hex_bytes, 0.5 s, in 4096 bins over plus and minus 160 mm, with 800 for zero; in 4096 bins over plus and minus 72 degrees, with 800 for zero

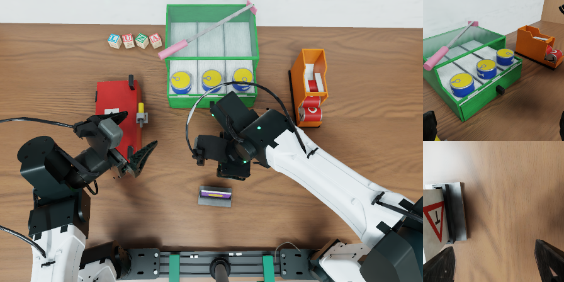R 48 658 169, -26 97 2, 8 0 100, 60. L -143 549 208, 68 21 70, 72 1 -70, 94. Camera 785, 2 95 32, 100 -3 0

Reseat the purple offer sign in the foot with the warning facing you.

87C4E07EF7B38227FB63880080080080080080000B
